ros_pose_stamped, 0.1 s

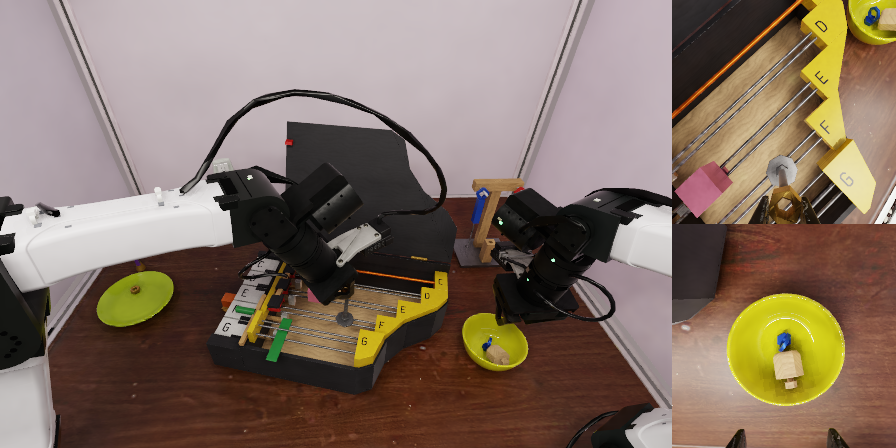R 201 -307 135, 17 2 -98, 5 -100 -1, 45. L 225 -24 188, 25 -42 -87, -86 -52 1, 19. Camera -163 -8 630, 78 -1 -62, -2 -100 -1
right_pose: {position: {x: 0.2011, y: -0.3067, z: 0.1349}, orientation: {x: -0.996, y: -0.024, z: -0.087, w: 0.007}}
right_gripper: {position: 0.0449}
left_pose: {position: {x: 0.2254, y: -0.0241, z: 0.1882}, orientation: {x: 0.843, y: -0.475, z: 0.220, w: 0.128}}
left_gripper: {position: 0.0186}

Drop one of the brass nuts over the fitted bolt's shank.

right_pose: {position: {x: 0.2011, y: -0.3067, z: 0.1348}, orientation: {x: -0.996, y: -0.024, z: -0.086, w: 0.008}}
right_gripper: {position: 0.0454}
left_pose: {position: {x: 0.2266, y: -0.0262, z: 0.1854}, orientation: {x: 0.844, y: -0.475, z: 0.217, w: 0.123}}
left_gripper: {position: 0.0000}
